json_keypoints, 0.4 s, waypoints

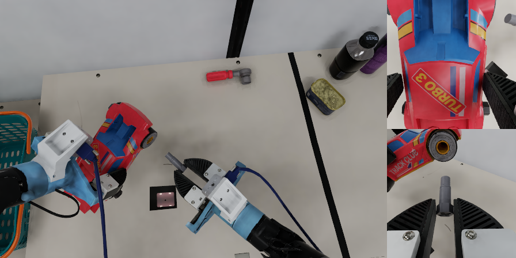R 281 -32 146, 70 65 -28, 68 -73 0, 20. L 322 136 174, 38 -42 -82, -74 -68 1, 94. Camera 169 -44 723, 33 -3 -94, -11 -99 -1
{"right": {"points": [196.6, -110.5, 179.7, 267.4, -17.5, 145.9, 294.8, -47.0, 146.1]}, "left": {"points": [276.0, 186.9, 272.8, 279.8, 97.5, 174.7, 363.6, 174.6, 173.7]}}

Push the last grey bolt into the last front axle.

{"right": {"points": [204.4, -98.3, 187.1, 280.4, -9.4, 157.1, 298.5, -28.8, 157.1]}, "left": {"points": [275.9, 186.9, 272.8, 294.6, 111.2, 174.5, 348.5, 160.8, 173.9]}}
